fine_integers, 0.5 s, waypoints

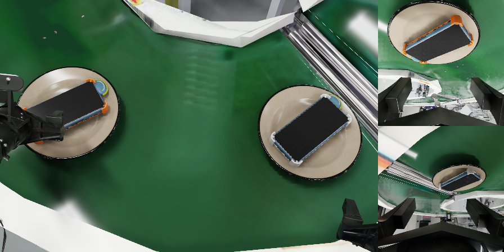R 203 -297 210, 70 0 -72, 2 100 1, 83. L 295 316 191, 67 2 -74, -4 100 0, 83. Camera 11 8 871, 41 3 -91, 14 -99 3
20335,-29682,20960,244,23715,34,8346,29469,31590,19079,-420,24082,182,8290

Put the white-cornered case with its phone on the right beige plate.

20222,-28890,21560,-562,22618,258,8380,29489,31567,19049,-499,24123,144,8376
